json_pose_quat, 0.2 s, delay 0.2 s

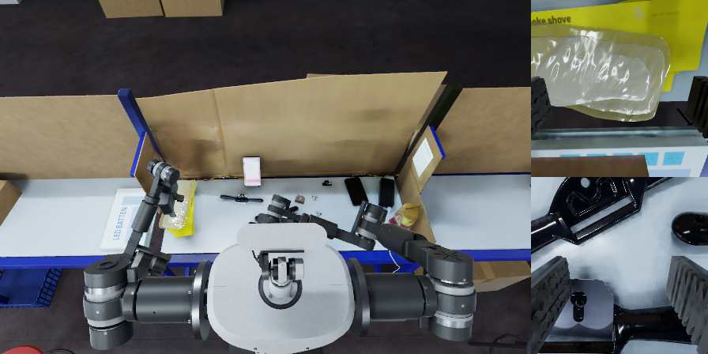R 431 -22 28, 41 -10 -91, -24 -97 0, 56. L 474 426 114, -2 1 -100, -100 1 2, 80. Camera -171 21 1281, 56 1 -83, -1 -100 -2
{"right": {"position": [0.431, -0.022, 0.028], "rotation": [0.027, 0.969, -0.119, 0.215], "gripper": 0.056}, "left": {"position": [0.474, 0.426, 0.114], "rotation": [0.002, 0.702, -0.712, -0.009], "gripper": 0.080}}

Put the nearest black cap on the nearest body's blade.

{"right": {"position": [0.428, -0.019, 0.038], "rotation": [0.023, 0.973, -0.119, 0.195], "gripper": 0.054}}
